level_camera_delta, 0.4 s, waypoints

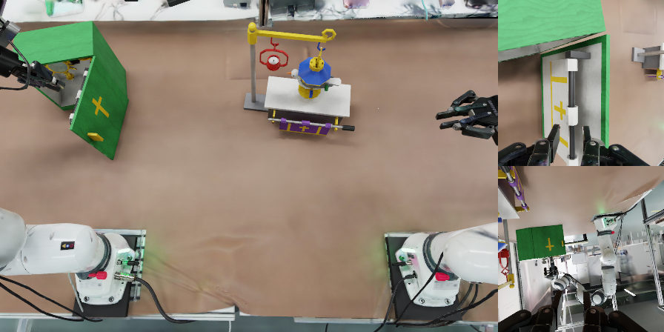R 471 679 345, -97 21 -10, 7 -14 -99, 24. L -601 767 520, 59 81 -3, 80 -59 -9, 27. Camera 1051, -2 95 32, 100 2 0

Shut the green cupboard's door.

R500500500500500500499 L499501503497498502500
